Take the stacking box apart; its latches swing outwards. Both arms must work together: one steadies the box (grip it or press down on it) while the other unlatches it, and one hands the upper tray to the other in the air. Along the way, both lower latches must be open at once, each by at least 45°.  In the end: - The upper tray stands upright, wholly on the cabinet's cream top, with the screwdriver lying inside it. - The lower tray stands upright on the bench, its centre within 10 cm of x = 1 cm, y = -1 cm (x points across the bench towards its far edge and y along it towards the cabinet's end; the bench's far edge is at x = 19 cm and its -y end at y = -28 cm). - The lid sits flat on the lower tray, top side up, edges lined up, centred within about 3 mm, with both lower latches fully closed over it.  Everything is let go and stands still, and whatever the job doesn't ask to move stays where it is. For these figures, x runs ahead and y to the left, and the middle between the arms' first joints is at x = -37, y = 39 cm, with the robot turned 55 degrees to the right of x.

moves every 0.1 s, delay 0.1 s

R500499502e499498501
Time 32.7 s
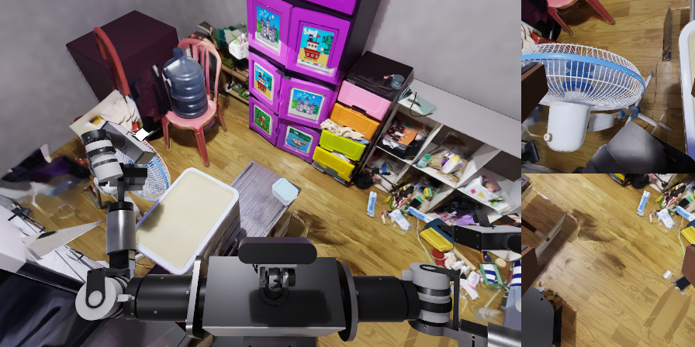C556 R648688326501582557600498501074e703666238 L404686398500582557578536449074e373699377

R500498506e498493502
R499496512499501499500e495485505
R498494518499501498500e492477510
R497493525499501497500e490471514
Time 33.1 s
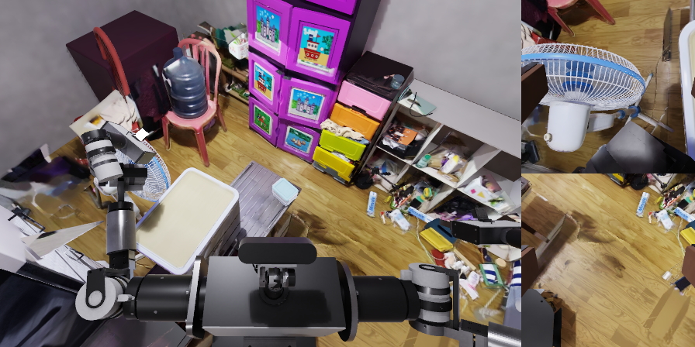C556 R647686331503583556600497500074e701660240 L404686398500582557578536449074e373699377

R496492532498501496500e487466519
R495493538498501496500e485461525
R493496544498500495500e483460532
R490500550497499494500e480459540
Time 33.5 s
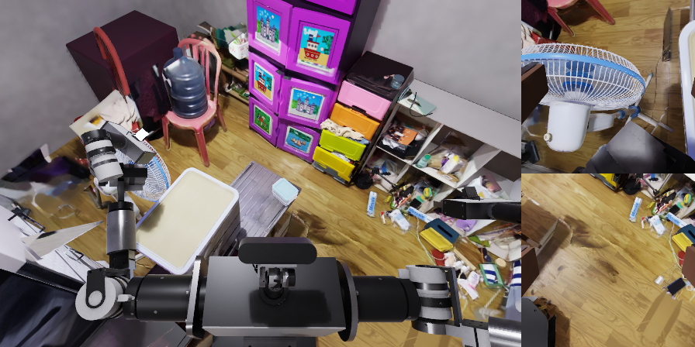C556 R645682348508583555600491499074e694645251 L404686398500582557578536449074e373699377

R486505556497498494500e478459549
R483511562497496493500e476462557
R478518565496494493500e474467565
R473527567496493493500e472473573
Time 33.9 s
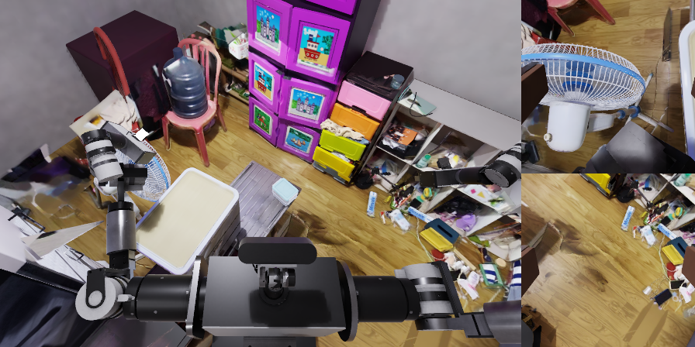C556 R637686374513584553598482505074e685630275 L404686398500582557578536449074e373699377

R468537567496491494500e470481578
R462547565495490495500e469491582
R457557562494489495500e467501587
R451567556494487496500e467512587
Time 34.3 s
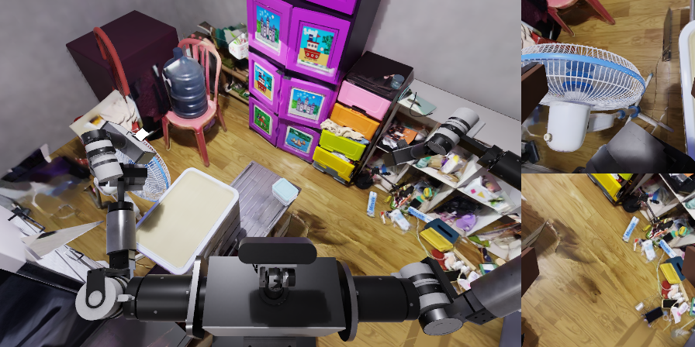C556 R622704403512586550595475521074e672626308 L404686398500582557578536449074e373699377

R446575549494486498500e467522584
R443580540493486500500e467531580
R441584529493486501500e467539574
R439586519493486503500e468546568
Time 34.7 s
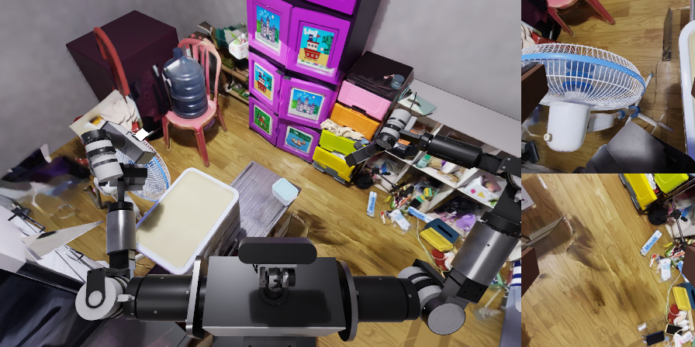C556 R597737422502590544588477542074e658637341 L404686398500582557578536449074e373699377

R439585509493487504500e469551560
R440581500493488504500e470553552
R443575493493489505500e473553543
R447568487494490506500e476551535
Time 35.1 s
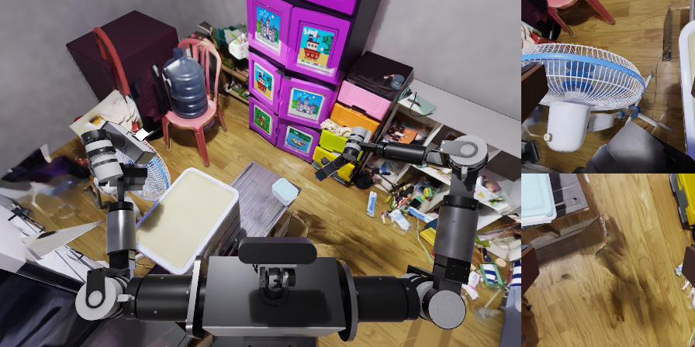C556 R572770424488593535580488559074e646658363 L404686398500582557578536449074e373699377

R453559484494492505500e479546527
R461549483495493504500e481541521
R468539484496494504500e486533515
R477528487497496503500e490524510
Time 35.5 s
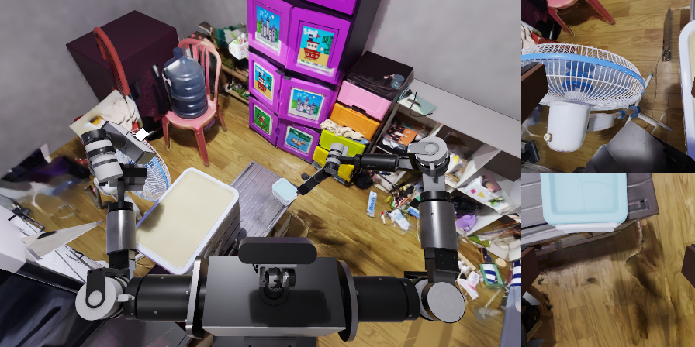C556 R554791417478594527573498568074e639674373 L404686398500582557578536449074e373699377

R487516492498498502500e494514505
R495506496e498505502
hold
hold
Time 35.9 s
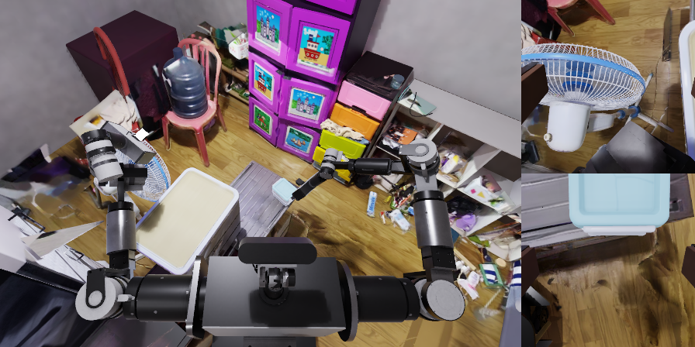C556 R551795415476594525572500569074e636680376 L404686398500582557578536449074e373699377

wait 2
R501504503499501498500e495504502
R503515509496501493500e485517506
R504526510491500488500e474531510
R502530504487500487500e469538510
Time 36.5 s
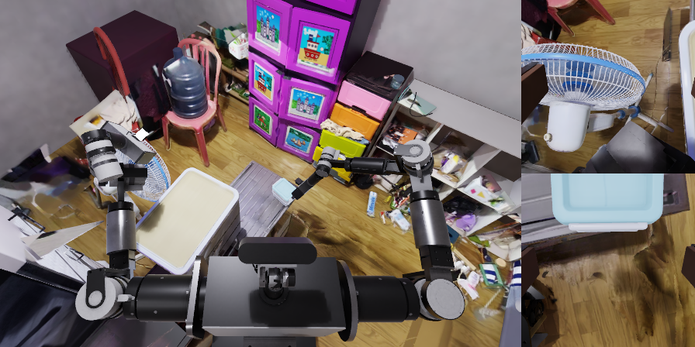C556 R553801418487597518573497569074e631685377 L404686398500582557578536449074e373699377

R499527497486500490500e471536507
R497518494490500495500e481524504
R498507496496500498500e493510501
hold
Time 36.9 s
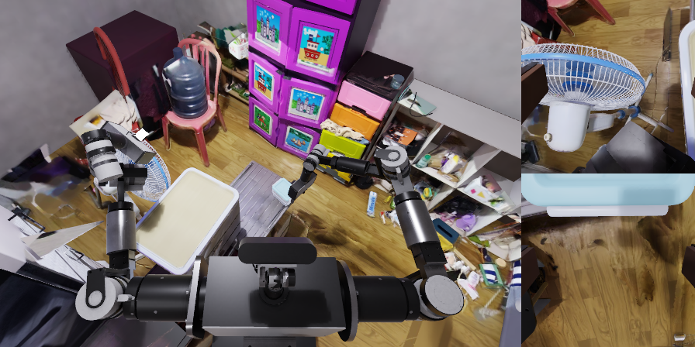C556 R553809417497600504573500569074e622696380 L404686398500582557578536449074e373699377

hold
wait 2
R498509503e495509501
R494530508498500498500e482528502
R492546508496500497500e471541500
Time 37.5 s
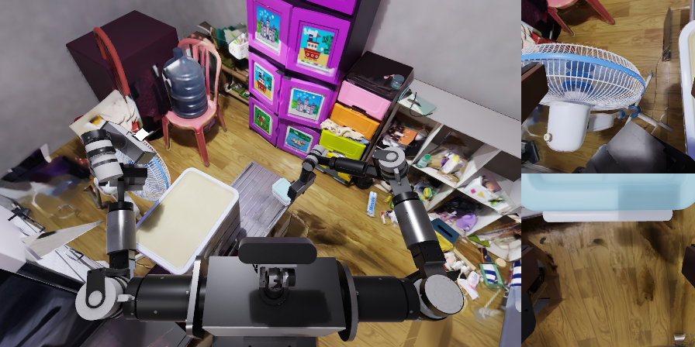C556 R552814419498600503573499569074e620700380 L404686398500582557578536449074e373699377

R492539503497500498500e476534499
R496517499e490516499
R499504499e498504500
R498512500e494511499
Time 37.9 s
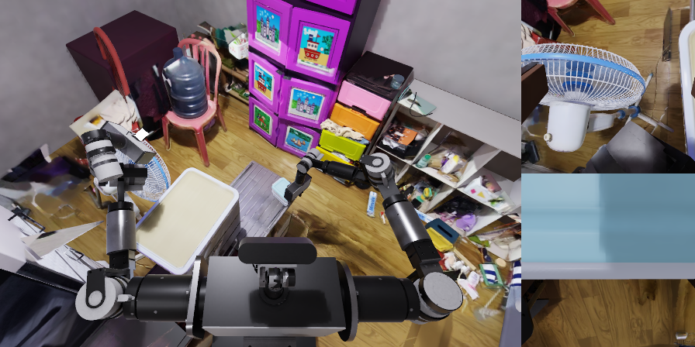C556 R550822420500600501573500569074e614707380 L404686398500582557578536449074e373699377

R499504499e497504500
R498512499e494510499
R499505499e497504500
R497512498e495510499
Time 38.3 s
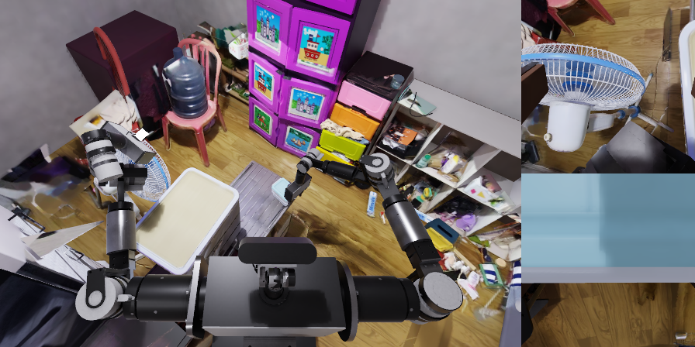C556 R550822420500600501573500569074e614708380 L404686398500582557578536449074e373699377

R499504499e498504500
R497512498e495510499
R499504498e498504500
R498512498e495510499
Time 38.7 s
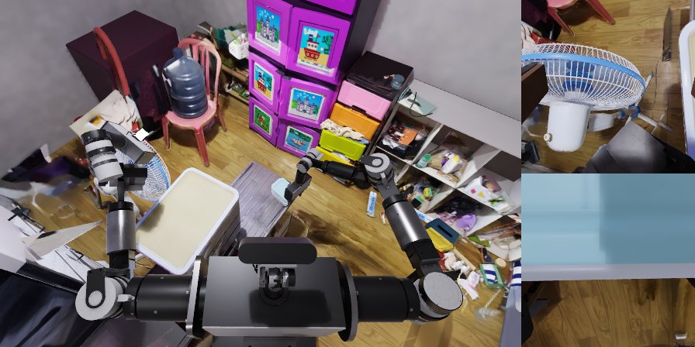C556 R550823420500600501573500569074e614708380 L404686398500582557578536449074e373699377

R499505499
hold
R500500500500500500493
R500500499500500500493
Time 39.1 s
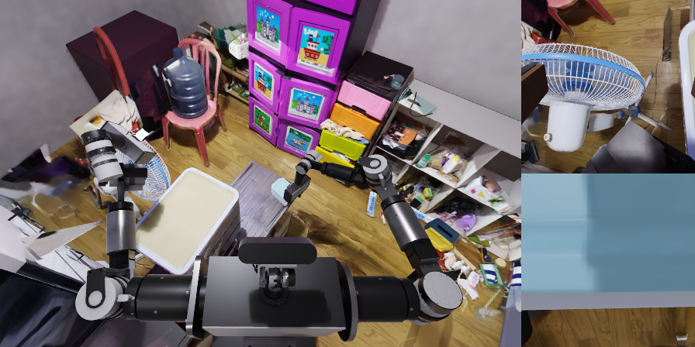C556 R550824420500600501573500569071e613710380 L404686398500582557578536449074e373699377

R500500499500500500486
R500499500500500500486
R500499500500500500486
R500500500500500500486
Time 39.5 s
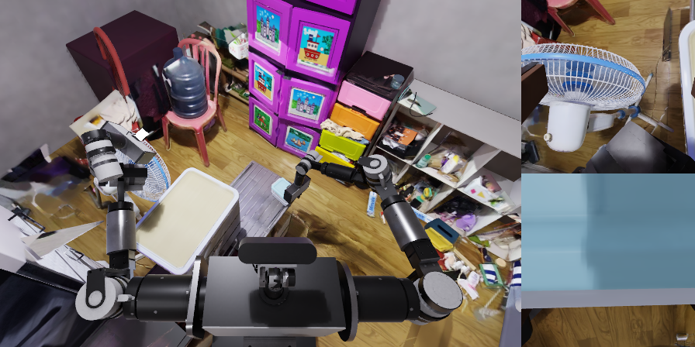C556 R550824420500600500573500569059e613710380 L404686398500582557578536449074e373699377

R500500500500500500486
R500500500500500500493
R495500501500497500493e496503499
R483499502501490500493e488508498
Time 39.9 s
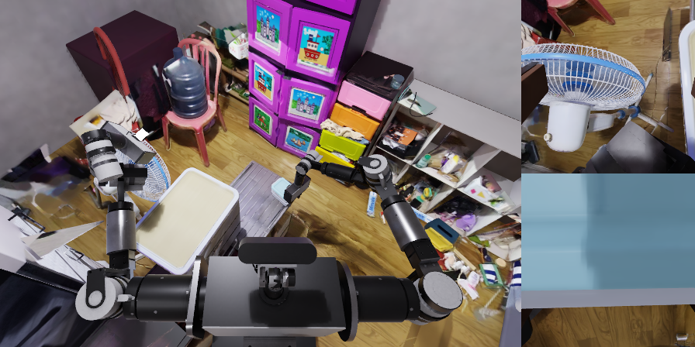C556 R549824420500600501571500570059e611711379 L404686398500582557578536449074e373699377

R470498502501483500490e479515496
R461499501501479501490e471519494
R457500497501477501490e467521492
R460500494500476500490e466521490
